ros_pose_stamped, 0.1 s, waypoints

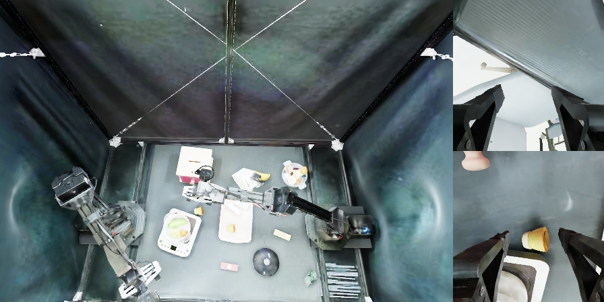R 101 121 66, 8 9 -99, -17 -98 -11, 56. L -245 279 132, -28 -21 -94, 61 -80 0, 55. Camera -203 10 1244, 43 -1 -90, 1 -100 1
right_pose: {position: {x: 0.1008, y: 0.1209, z: 0.0661}, orientation: {x: -0.994, y: 0.087, z: -0.035, w: 0.050}}
right_gripper: {position: 0.0564}
left_pose: {position: {x: -0.2454, y: 0.2788, z: 0.1323}, orientation: {x: 0.933, y: 0.315, z: -0.167, w: 0.054}}
left_gripper: {position: 0.0545}

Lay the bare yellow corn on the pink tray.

right_pose: {position: {x: 0.0720, y: 0.1246, z: 0.0626}, orientation: {x: -0.996, y: 0.073, z: -0.027, w: 0.052}}
right_gripper: {position: 0.0567}
left_pose: {position: {x: -0.2453, y: 0.2781, z: 0.1322}, orientation: {x: 0.933, y: 0.314, z: -0.166, w: 0.053}}
left_gripper: {position: 0.0553}
